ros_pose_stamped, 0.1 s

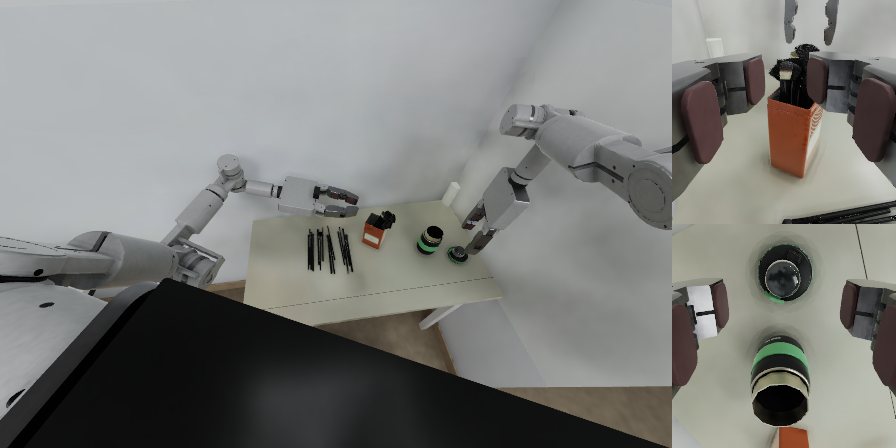R 646 -325 131, -1 0 -100, -100 -1 1, 101. L 615 115 206, 23 -95 -19, -97 -24 0, 46. Base. Head 18 53. Camera 59 19 833, 57 18 -80, 29 -96 -1
right_pose: {position: {x: 0.6456, y: -0.3254, z: 0.1309}, orientation: {x: 0.709, y: -0.705, z: -0.005, w: 0.002}}
right_gripper: {position: 0.1010}
left_pose: {position: {x: 0.6154, y: 0.1154, z: 0.2063}, orientation: {x: 0.607, y: -0.478, z: 0.500, w: 0.391}}
left_gripper: {position: 0.0459}
base: {forward: 0.0000, left: 0.0000, turn_left: 0.000}
head: {pan: 0.312, tilt: 0.920}

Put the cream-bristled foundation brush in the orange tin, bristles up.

right_pose: {position: {x: 0.6455, y: -0.3253, z: 0.1309}, orientation: {x: 0.709, y: -0.705, z: -0.005, w: 0.002}}
left_pose: {position: {x: 0.6142, y: 0.1162, z: 0.2070}, orientation: {x: 0.608, y: -0.476, z: 0.501, w: 0.390}}
left_gripper: {position: 0.0430}
base: {forward: 0.0000, left: 0.0000, turn_left: 0.001}
